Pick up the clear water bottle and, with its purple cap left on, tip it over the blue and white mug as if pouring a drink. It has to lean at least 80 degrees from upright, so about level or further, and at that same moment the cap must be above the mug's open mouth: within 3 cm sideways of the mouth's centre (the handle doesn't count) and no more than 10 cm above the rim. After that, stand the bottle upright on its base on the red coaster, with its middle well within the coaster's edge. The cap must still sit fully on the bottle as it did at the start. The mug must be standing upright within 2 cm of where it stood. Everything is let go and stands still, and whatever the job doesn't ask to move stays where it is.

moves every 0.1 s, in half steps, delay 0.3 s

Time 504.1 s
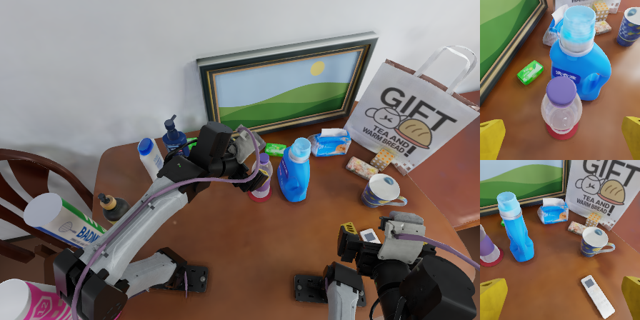C558 R570627289522546586598489481094 L512650343565560546558499418093

L500496500
hold
hold
hold
hold
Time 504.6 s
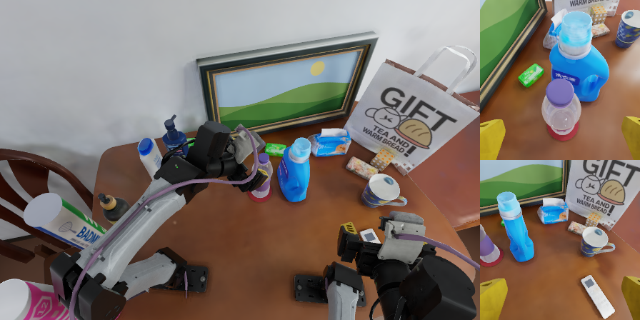C558 R570627289522546586598489481094 L511648342566559546557500418093

hold
hold
hold
hold
hold
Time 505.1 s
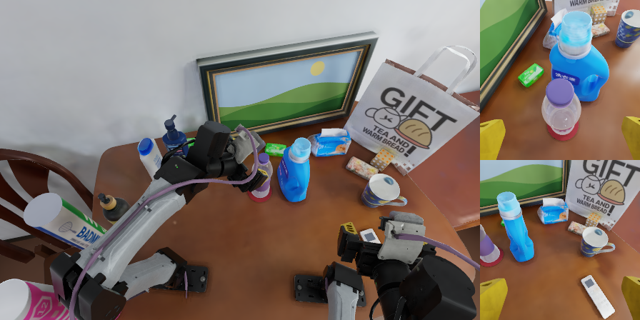C558 R570627289522546586598489481094 L511648342566559546557500418093

hold
hold
hold
hold
hold
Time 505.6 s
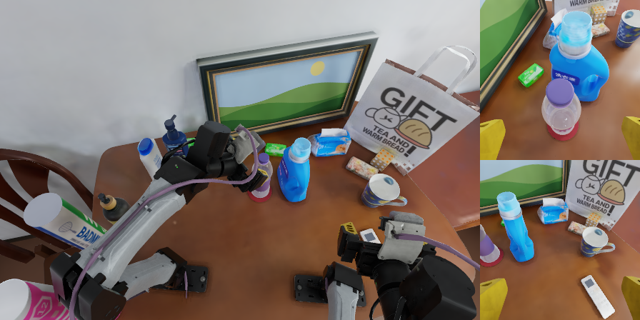C558 R570627289522546586598489481094 L511648342566559546557500418093

done
